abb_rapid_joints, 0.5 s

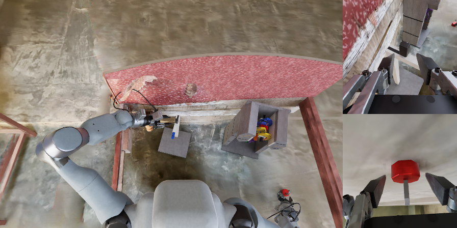R joints -99 35 11 48 -84 -20 10, 98 -775 28, 53 -47 -71, 65 76 -1, 69. L joints 113 55 -49 -103 -98 -17 27, 489 31 469, 21 -79 -57, -97 -26 0, 38. Camera 53 30 1549, 40 -1 -91, -1 -100 0
T_ROB_R: MoveAbsJ [-99.0,35.5,10.9,48.1,-83.7,-19.7,9.9], vmax, fine, tool0;
T_ROB_R: g_MoveTo 69.1;
T_ROB_L: MoveAbsJ [113.3,54.7,-48.5,-103.5,-97.6,-17.4,27.5], vmax, fine, tool0;
T_ROB_L: g_MoveTo 37.5;

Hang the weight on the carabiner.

T_ROB_R: MoveAbsJ [-94.8,37.0,9.6,43.7,-85.0,-18.4,11.4], vmax, fine, tool0;
T_ROB_R: g_MoveTo 69.6;
T_ROB_L: g_MoveTo 36.3;
